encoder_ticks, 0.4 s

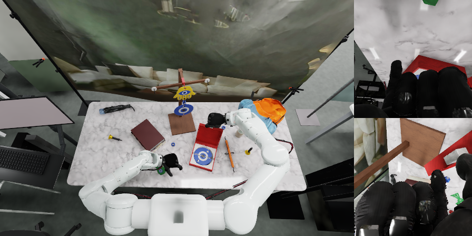R joints 6 -44 -35 -65 -69 -27 -56, 529 -210 218, 13 -4 -99, -28 -96 0, 25, tips -23 -148 181, -18 -172 175, -14 -128 91, -2 -131 77, 6 -133 70. L joints 70 -41 -33 -106 52 -32 -13, 266 32 71, -52 -15 -84, 59 -78 -22, 58, tips -52 129 198, -33 193 200, -29 126 96, -17 127 82, -2 122 75. Camera -26 -5 1291, 49 2 -87, 1 -100 -1
2120,1545,1647,1312,1258,1742,1409,25,-23,-148,181,-18,-172,175,-14,-128,91,-2,-131,77,6,-133,70,2845,1584,1670,839,2644,1679,1898,58,-52,129,198,-33,193,200,-29,126,96,-17,127,82,-2,122,75

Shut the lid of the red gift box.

2093,1531,1645,1339,1256,1760,1395,28,-22,-148,181,-17,-172,175,-14,-128,91,-2,-131,77,6,-133,70,2845,1584,1670,839,2644,1679,1898,60,-51,129,198,-33,193,200,-29,126,96,-17,127,82,-2,122,75
